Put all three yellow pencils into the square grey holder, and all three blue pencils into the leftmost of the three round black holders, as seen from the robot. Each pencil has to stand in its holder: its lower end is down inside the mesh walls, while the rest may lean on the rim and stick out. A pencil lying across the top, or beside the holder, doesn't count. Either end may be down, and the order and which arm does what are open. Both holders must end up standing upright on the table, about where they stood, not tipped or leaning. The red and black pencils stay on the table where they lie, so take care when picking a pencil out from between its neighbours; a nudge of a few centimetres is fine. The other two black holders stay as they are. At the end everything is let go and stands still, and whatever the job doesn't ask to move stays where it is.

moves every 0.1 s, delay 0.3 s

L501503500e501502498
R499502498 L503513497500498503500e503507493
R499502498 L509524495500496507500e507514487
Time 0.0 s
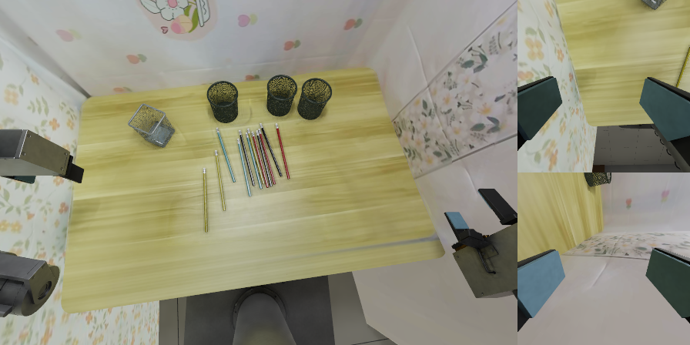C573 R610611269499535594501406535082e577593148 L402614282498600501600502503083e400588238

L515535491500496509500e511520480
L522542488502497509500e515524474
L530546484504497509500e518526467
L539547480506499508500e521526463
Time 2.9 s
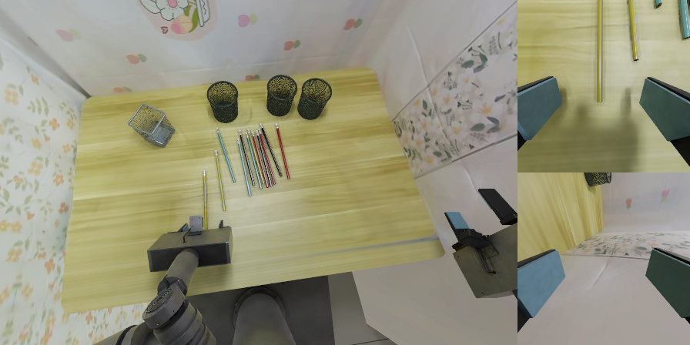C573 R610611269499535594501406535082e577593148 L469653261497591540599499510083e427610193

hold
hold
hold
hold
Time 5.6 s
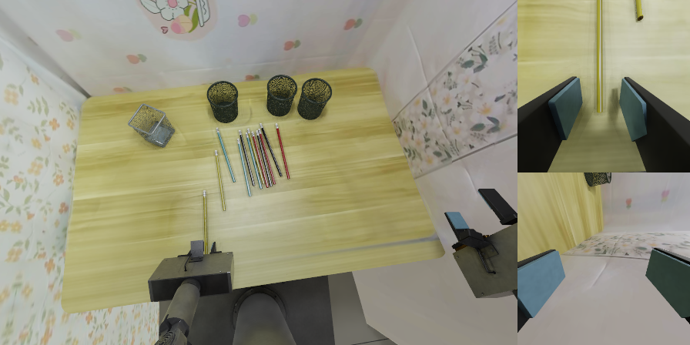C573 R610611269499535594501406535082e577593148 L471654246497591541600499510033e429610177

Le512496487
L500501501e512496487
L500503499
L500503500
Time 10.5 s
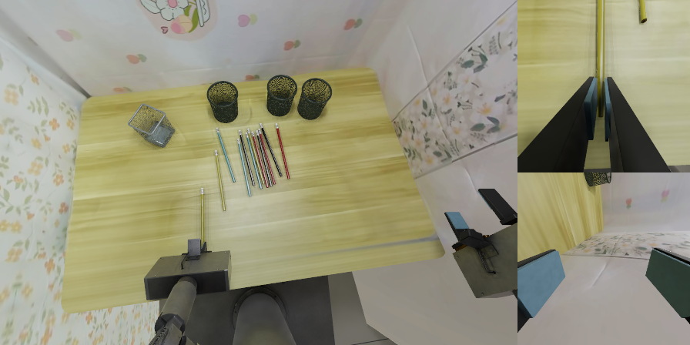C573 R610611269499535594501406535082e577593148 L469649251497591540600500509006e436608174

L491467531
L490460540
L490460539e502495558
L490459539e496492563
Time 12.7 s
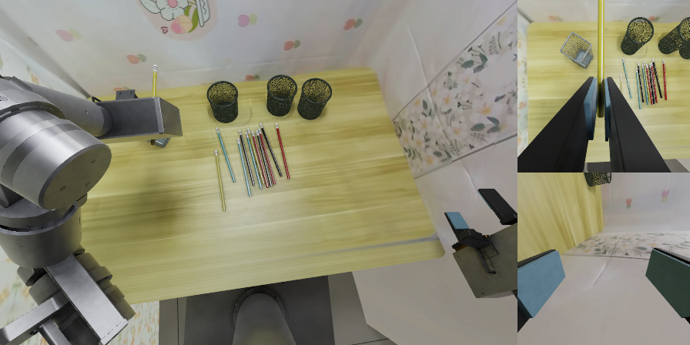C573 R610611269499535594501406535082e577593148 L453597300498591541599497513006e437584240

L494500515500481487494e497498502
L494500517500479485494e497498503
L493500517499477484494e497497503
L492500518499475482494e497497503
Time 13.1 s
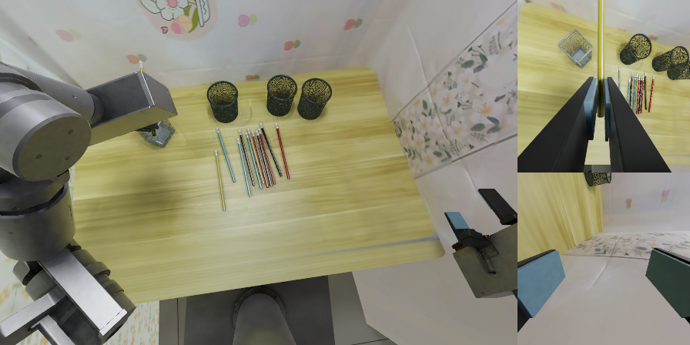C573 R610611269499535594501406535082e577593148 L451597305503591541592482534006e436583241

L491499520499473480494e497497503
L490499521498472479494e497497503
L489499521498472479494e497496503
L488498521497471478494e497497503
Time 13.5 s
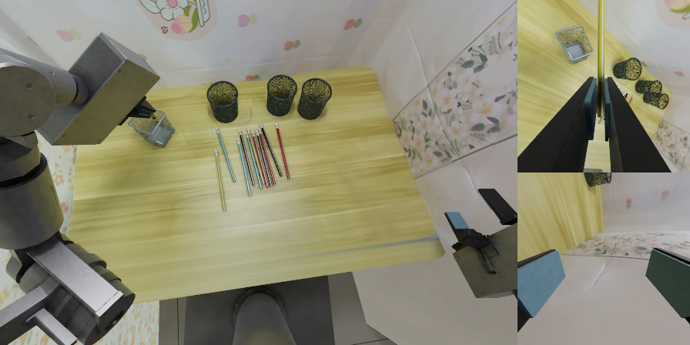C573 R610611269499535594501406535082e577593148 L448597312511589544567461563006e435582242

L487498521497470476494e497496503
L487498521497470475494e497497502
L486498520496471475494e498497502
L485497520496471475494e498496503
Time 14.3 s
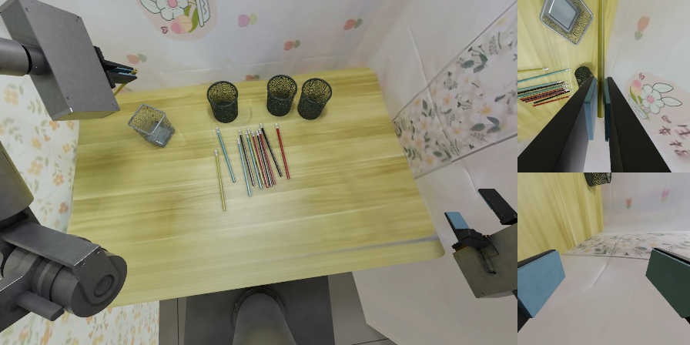C573 R610611269499535594501406535082e577593148 L438596330530578555462457582006e433579244

L486497514496478477494e500498501
L486498512496480478494e500497502
L486497511496482481494e500497502
L488498510497484483494e500498501
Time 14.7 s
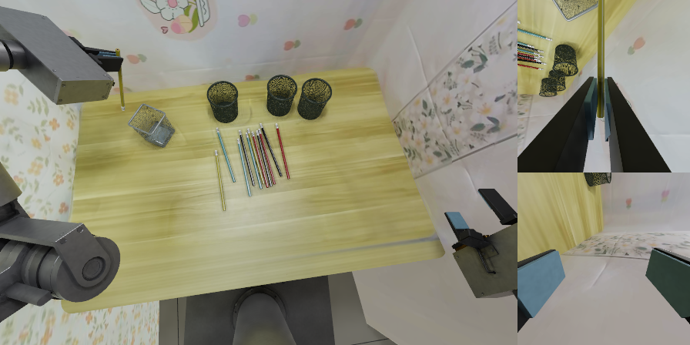C573 R610611269499535594501406535082e577593148 L431594337535570563423483562006e432578245

L490498508498487486494e500499501
L492499505498490489494e500499501
L494499504498493491494e500498501
L497500503499496495494e500499501
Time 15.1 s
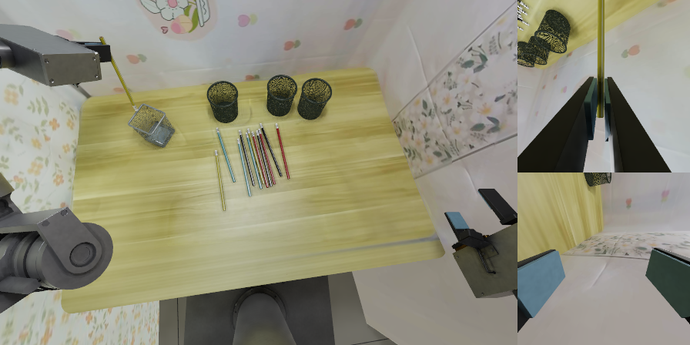C573 R610611269499535594501406535082e577593148 L426593341536563569409508540006e432577246

L499500501e500500500
L500500500
hold
hold
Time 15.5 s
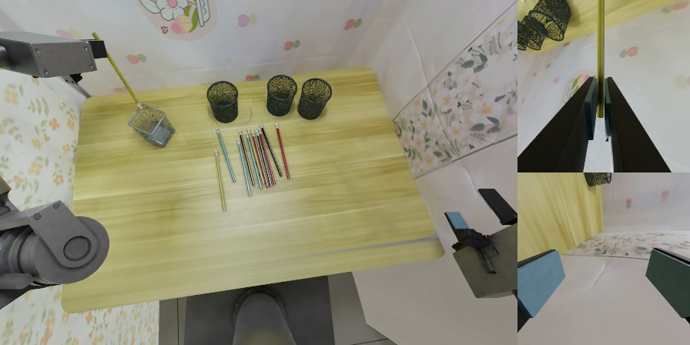C573 R610611269499535594501406535082e577593148 L424593342537560571407519532006e432576246

hold
L500506498
L500512497
L500509498
L501508497
L501511496
L502514496
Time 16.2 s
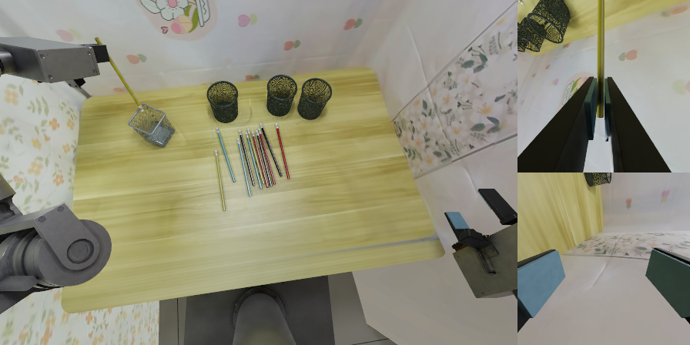C573 R610611269499535594501406535082e577593148 L424595342536560571407519532006e432578245

L502514496e496512491
L502514496e494513491
L501515496
L501515496
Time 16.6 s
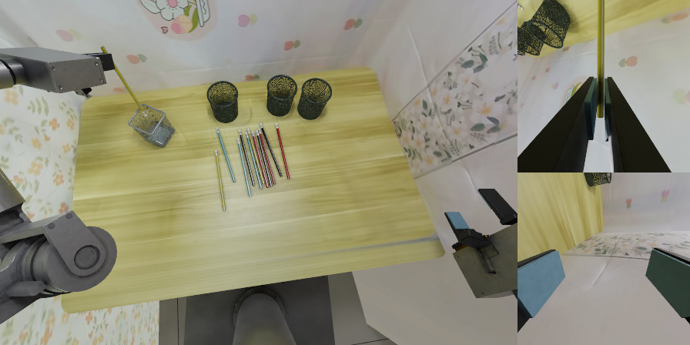C573 R610611269499535594501406535082e577593148 L424600341537560571407519531006e433580242

L501510497
L501510497
L501512496
L501514495e495511490
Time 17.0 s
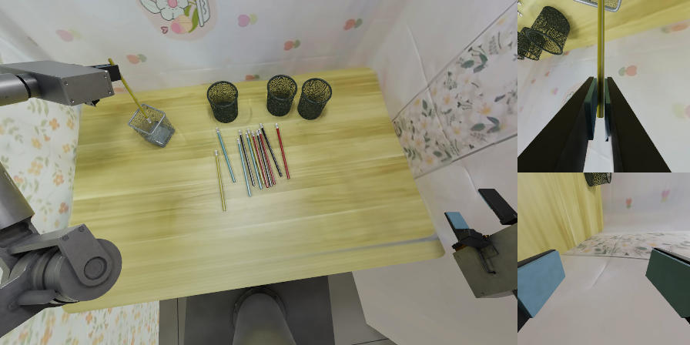C573 R610611269499535594501406535082e577593148 L424606339536560571407519531006e432585239

L502514496e493511490
L501515495
L501514495
L501514496
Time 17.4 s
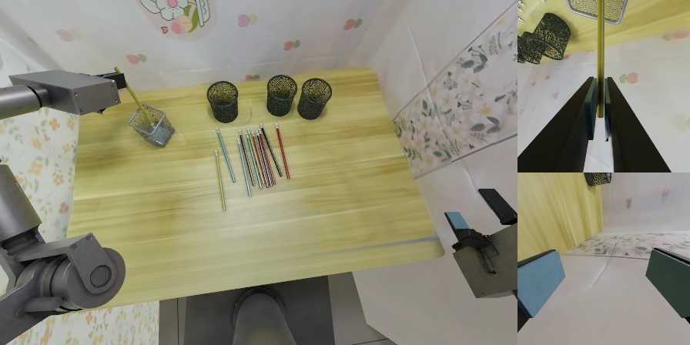C573 R610611269499535594501406535082e577593148 L425611338537560571407520531006e432587236

L501510497
L501508498
L501508498e493507493
L501505498500500499514e493506495
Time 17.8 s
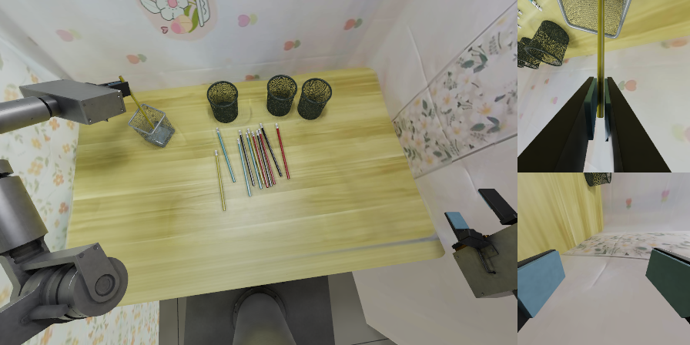C573 R610611269499535594501406535082e577593148 L425616336536560571407519531006e431590233

L499502499500500500514
L499500500500500500507
hold
hold
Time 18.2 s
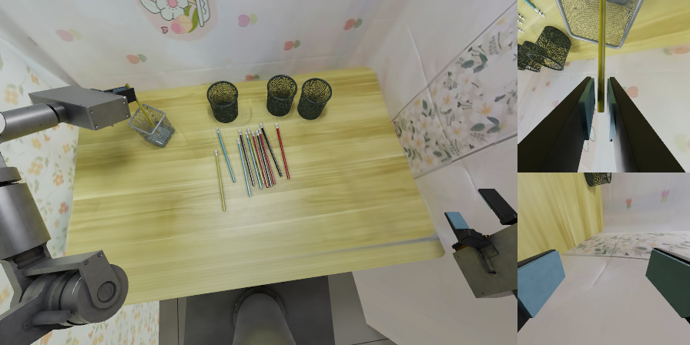C573 R610611269499535594501406535082e577593148 L427619335537560571407520531015e430592231

hold
L497494495
L495488490
L493479486
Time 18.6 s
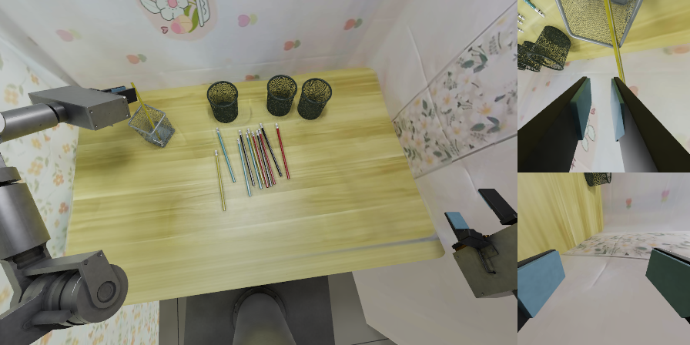C573 R610611269499535594501406535082e577593148 L426619335537560571407520531019e430592231

L491472484
L494482492
L499495499
hold
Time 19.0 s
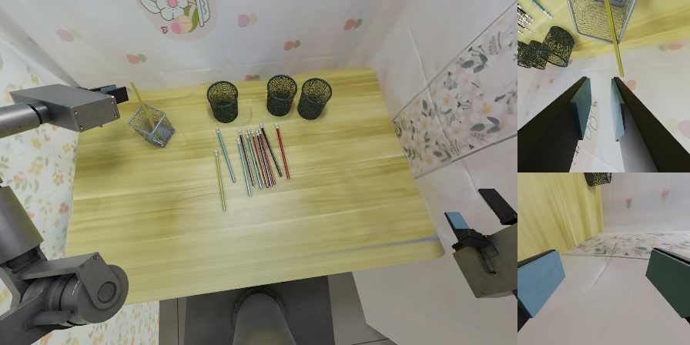C573 R610611269499535594501406535082e577593148 L424612330537560571407520532019e430592231

hold
L501501499500501501500e500500500
L507507497500505506500e500501499
L515514494499510511500e499503497
L521521491499516516500e499504496
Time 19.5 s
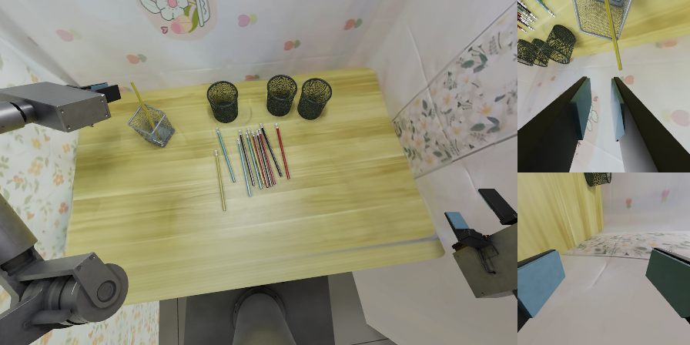C573 R610612269499535594501406535082e577593148 L423609329537560571407519532019e430592231

L526526487499521521500e499506494
L531531483499525524500e499507492
L533535478500529527500e500508491
L534537474500533529500e501508490
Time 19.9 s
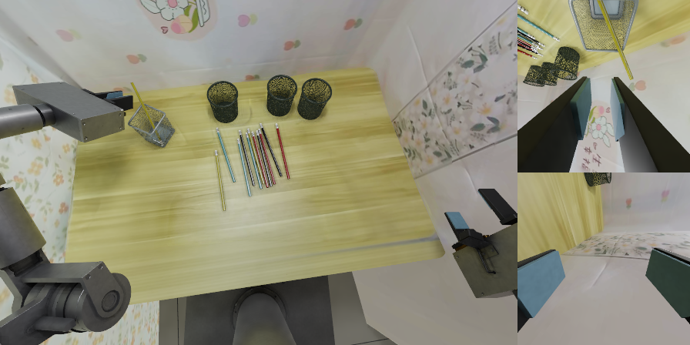C573 R610612269499535594501406535082e577593148 L430615327537567564412502548019e430593230

L535537470500536530500e502508490
L535537467501539531500e502508488
L534536464501541531500e503508487
L533533462501542530500e504508487
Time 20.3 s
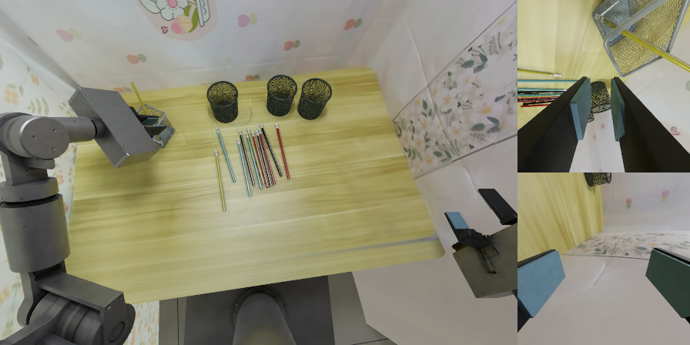C573 R610612269499535594501406535082e577593148 L445632316528584546456469584019e430597225

L531529462502543528500e505508486
L530526462502543527500e505507485
L529522463502541525500e506506486
L528517465503539523500e506506486
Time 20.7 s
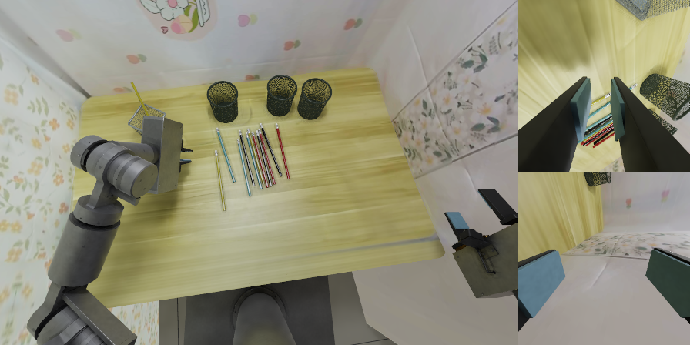C573 R610612269499535594501406535082e577593148 L458644303514592535521462590019e432600221

L526513467503536521500e505505486
L524510470503532518500e505504487
L520507475503527515500e505504488
L517505479502522512500e504503490
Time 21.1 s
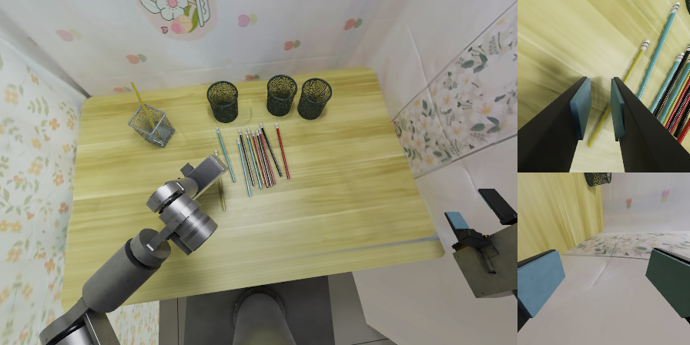C573 R610612269499535594501406535082e577593148 L472653287498594535583482552019e434603215

L513503485502516508500e503502493
L507501491501509504500e501501496
L502501496500503502500e500500499
hold
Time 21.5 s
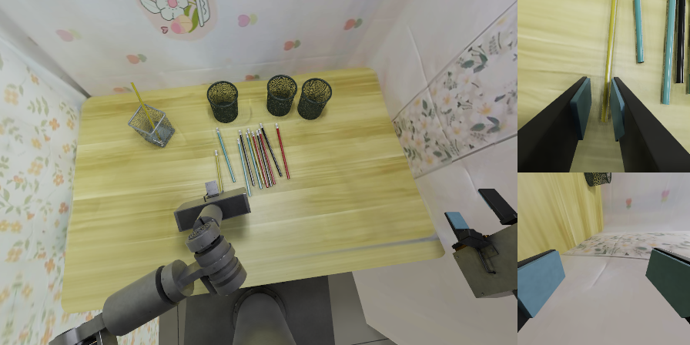C573 R610612269499535594501406535082e577593148 L478655279494592539597496524019e436604211

hold
hold
hold
hold
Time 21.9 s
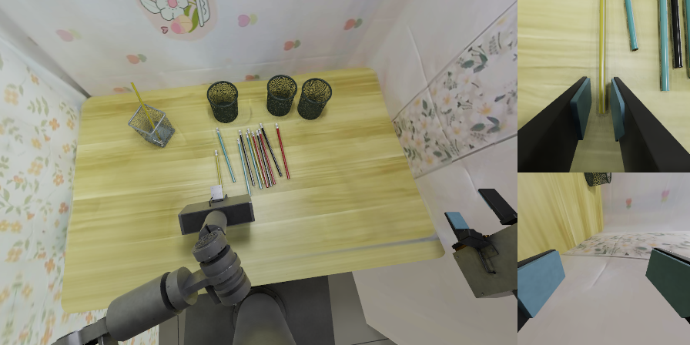C573 R610612269499535594501406535082e577593148 L480656277493591540598499519019e437604210

L501502500
hold
hold
L500502500
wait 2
L500502500
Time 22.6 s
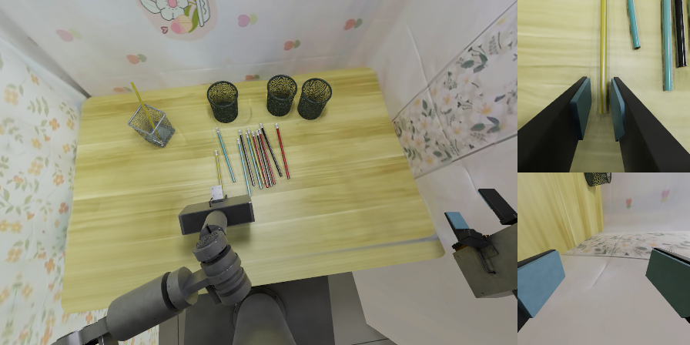C573 R610612269499535594501406535082e577593148 L480656277493591540598500519019e437604210

hold
L500502500
hold
hold
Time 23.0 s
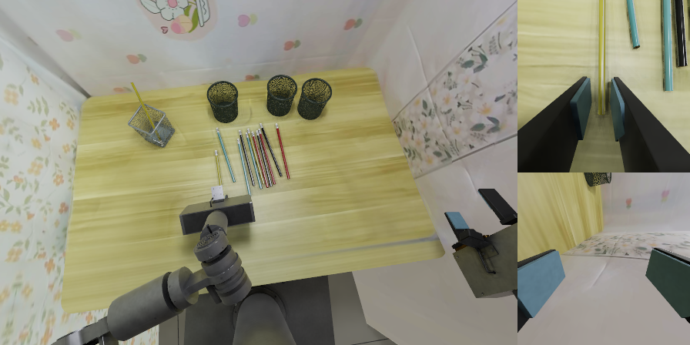C573 R610612269499535594501406535082e577593148 L480657277493591540598499519019e437604210

L500501500
L500502500
L500502500
L500502500
L500502500
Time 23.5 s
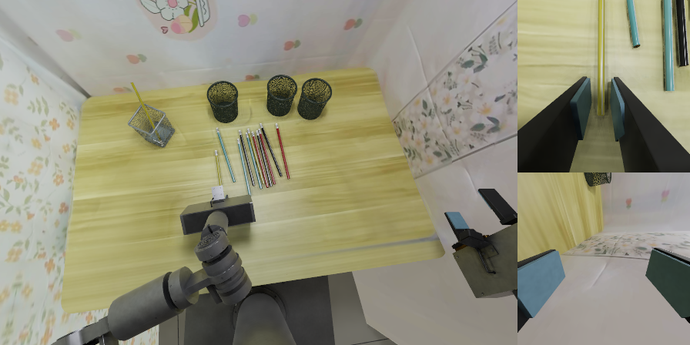C573 R610612269499535594501406535082e577593148 L480657277493591540598499519019e437604210

L500502500
L500502500
L500502500
L500502500
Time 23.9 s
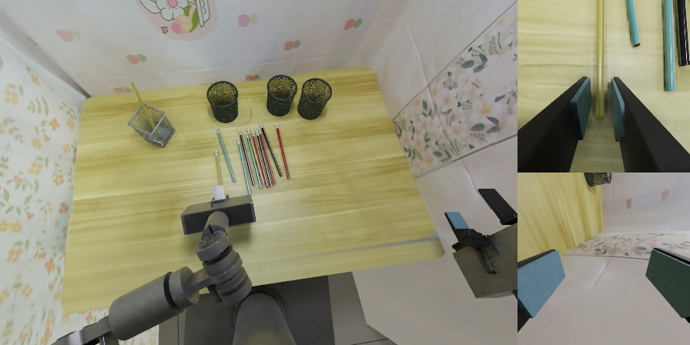C573 R610612269499535594501406535082e577593148 L480658278493591540598499518019e437604210

L500502500
L500500500
L500500500
hold
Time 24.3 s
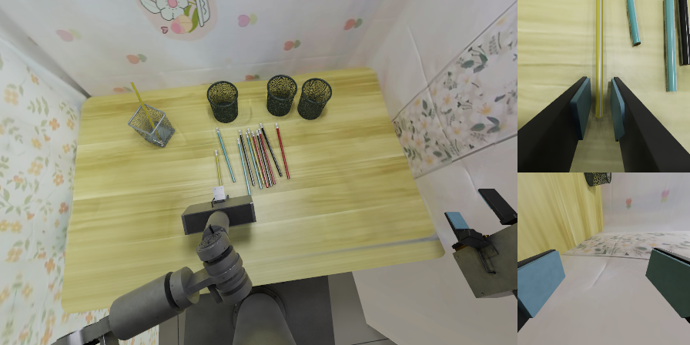C573 R610612269499535594501406535082e577593148 L481658278493591541598499518019e437604210

hold
L500500500500500500481
L500500500500500500481
L500500500500500500494
L500500500500500500494
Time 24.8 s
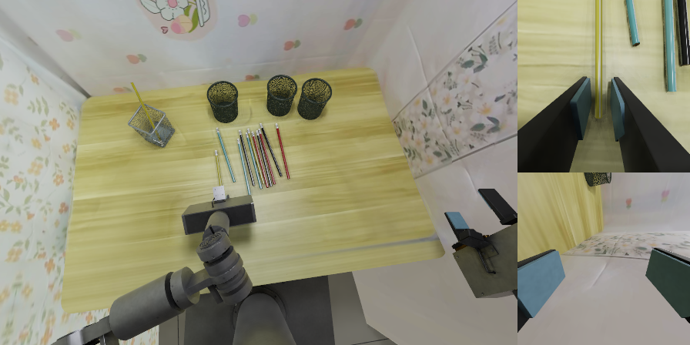C573 R610612269499535594501406535082e577593148 L481658278493591541598499518013e437604210

L500500500500500500494
L500493499
L500486498
L496467499500505500494
L492451500500510500494
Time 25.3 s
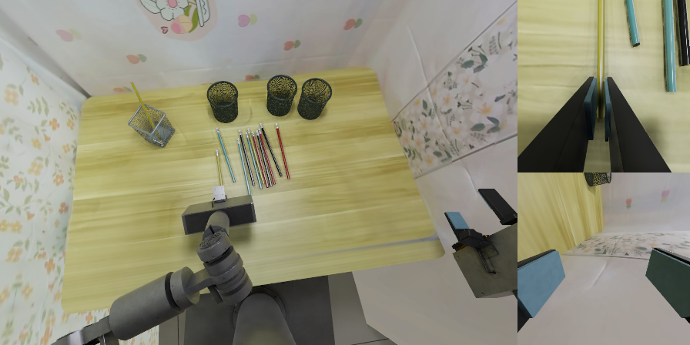C573 R610612269499535594501406535082e577593148 L480658278493591541598500518007e436604210

L490446501501511499494
L490446501501511499494
L490446502500512499494
L490445502500512500494
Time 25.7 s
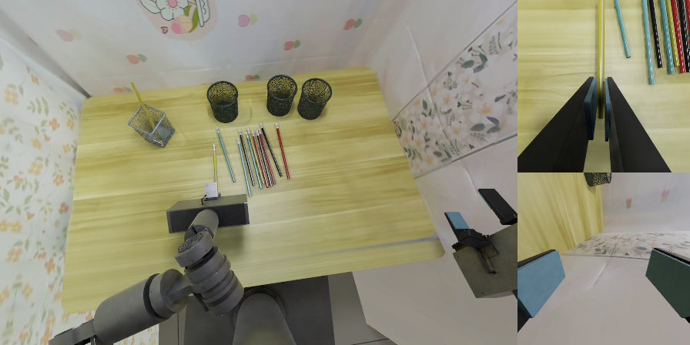C573 R610612269499535594501406535082e577593148 L477643276496591540600500510007e436603212

L490445502501511500494
L491445502501511499494
L490445502501511499494
L490444502501511499494
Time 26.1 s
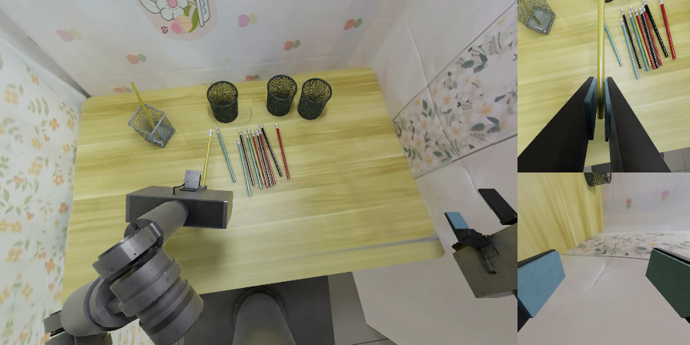C573 R610612269499535594501406535082e577593148 L472621276503592540600501492007e435599221

L496467502501507499494
L500489502
L500500500
hold
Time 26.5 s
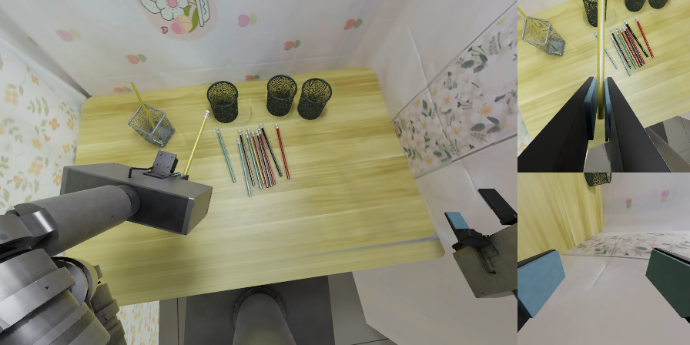C573 R610612269499535594501406535082e577593148 L468599276510591540597500476007e440591232

hold
L500500501500499500494e500500500
L500500503499496498494e500500500
L501500506499493495494e499500500
L501500509499489492494e497501500
L501500512498486490494e497501500
L500500514497483488494e497501500
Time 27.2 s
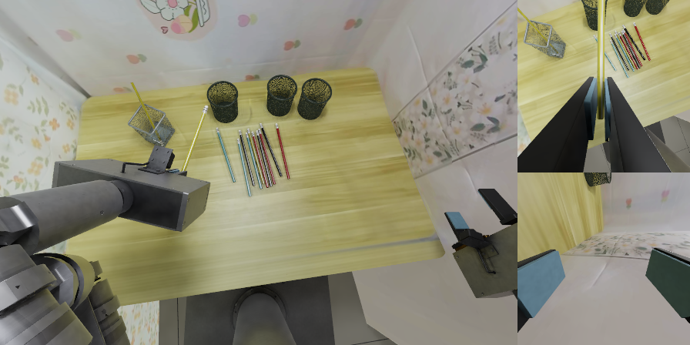C573 R610612269499535594501406535082e577593148 L468598277511591540598498479007e440589233

L499500517497480485494e496501500
L499499520496477483494e495501500
L498499522495475482494e495501501
L496499524495474481494e495501500
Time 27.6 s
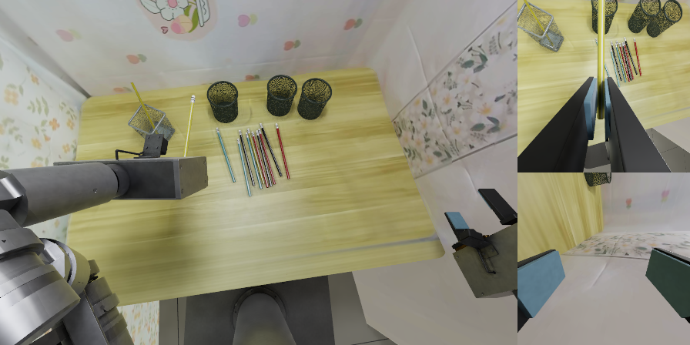C573 R610612269499535594501406535082e577593148 L469598282518590540598480501007e439590233

L493498525495472480494e495501500
L491497527494470478494e495501500
L489497528493470477494e495501500
L487497529493469476494e496501499
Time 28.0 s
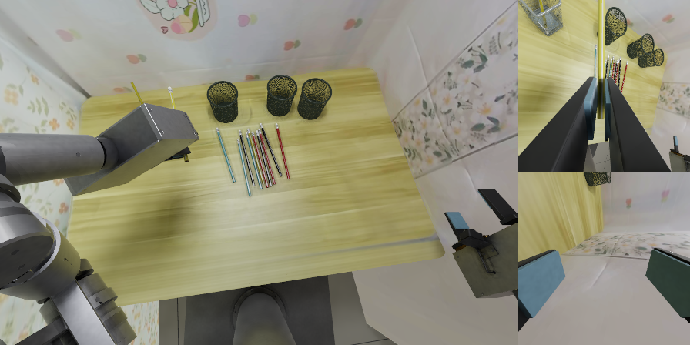C573 R610612269499535594501406535082e577593148 L468597292527586543581455538007e437590233

L484497530493468475494e496502498
L481497529493469474494e496502498
L478496529493469474494e496501499
L475496528492469474494e496501499
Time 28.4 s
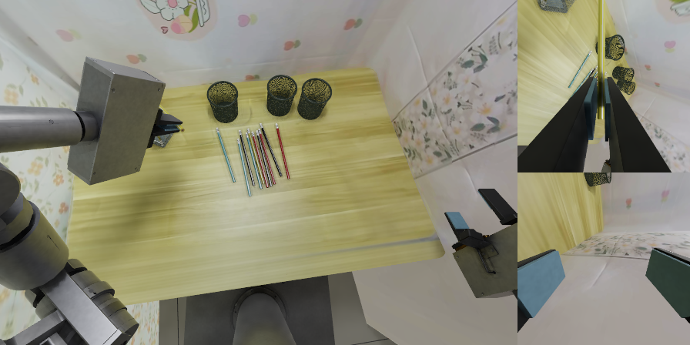C573 R610612269499535594501406535082e577593148 L463595304536579550534439571007e435591233

L473496526493471474494e497500499
L471496525494472474494e497501498
L470497523494473474494e497501498
L469498521494474476494e498501498
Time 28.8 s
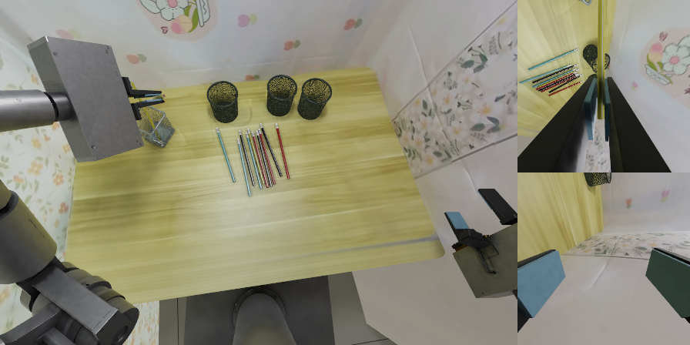C573 R610612269499535594501406535082e577593148 L453594316540569561474445580007e433591232

L470499518495476477494e499501499
L471498515496479478494e499501498
L472499512496481480494e499500499
L475499511497483483494e499500499
